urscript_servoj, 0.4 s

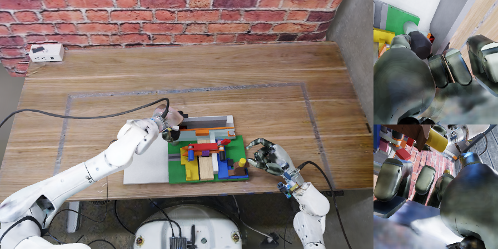R joints -73 -20 7 -80 43 39 56, 391 -203 193, -1 87 49, -100 -1 0, 29, tips 41 -141 240, 43 -180 240, 32 -140 150, 53 -143 142, 67 -149 120. L joints 16 51 64 -123 45 24 -46, 523 47 116, 1 -4 -100, 94 -35 2, 40, tips -9 141 240, -9 195 238, 4 149 142, 22 154 132, 41 162 118. Camera 0 22 1123, 48 -2 -88, -5 -100 0
servoj([-1.2749, -0.3461, 0.1211, -1.3898, 0.7444, 0.6759, 0.9833]) # right
rq_move(176) # right
set_thumb([0.041, -0.141, 0.240]) # right
set_index([0.043, -0.180, 0.240]) # right
set_middle([0.032, -0.140, 0.150]) # right
set_ring([0.053, -0.143, 0.142]) # right
set_little([0.067, -0.149, 0.120]) # right
servoj([0.2751, 0.8842, 1.1111, -2.1431, 0.7851, 0.4264, -0.7965]) # left
rq_move(148) # left
set_thumb([-0.009, 0.141, 0.240]) # left
set_index([-0.009, 0.195, 0.238]) # left
set_middle([0.004, 0.149, 0.142]) # left
set_ring([0.022, 0.154, 0.132]) # left
set_little([0.041, 0.162, 0.118]) # left

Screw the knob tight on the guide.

rq_move(173) # right
set_thumb([0.041, -0.142, 0.239]) # right
set_index([0.043, -0.179, 0.240]) # right
servoj([0.2804, 0.8699, 1.1164, -2.1532, 0.8109, 0.4748, -0.8210]) # left
rq_move(255) # left
set_ring([0.022, 0.153, 0.132]) # left
